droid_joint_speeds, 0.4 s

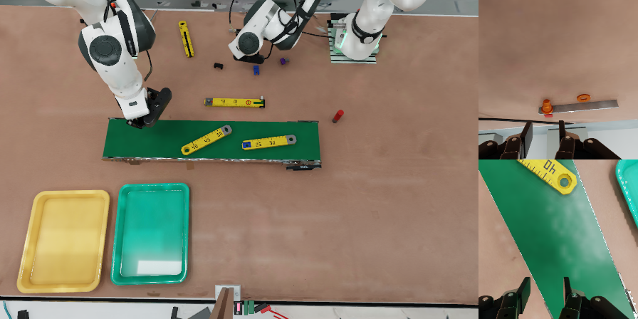R joints 56 1 -27 -135 -1 135 -34, 435 -278 162, 0 0 -100, 90 -43 0, 43. L joints -59 22 -13 -132 -46 121 -29, -26 82 60, -73 9 -68, -14 -99 2, 35. Camera 865 19 1036, -32 1 -95, -1 100 1

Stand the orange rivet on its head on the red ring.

[0.00, 0.00, 0.00, 0.00, 0.00, -0.01, 0.00, 0.52, 0.01, -0.01, -0.01, -0.01, 0.00, 0.01, 0.01, 0.61]
